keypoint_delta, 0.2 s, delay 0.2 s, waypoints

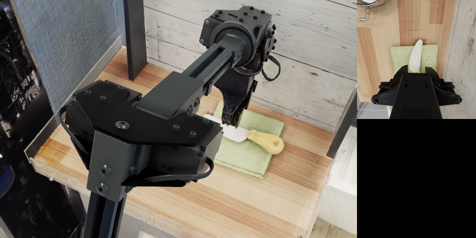R 83 547 408, -2 100 -1, 43 2 90, 34. Camera 606, 0 81 58, 100 0 0

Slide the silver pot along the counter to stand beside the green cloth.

R384487524509501512499498498
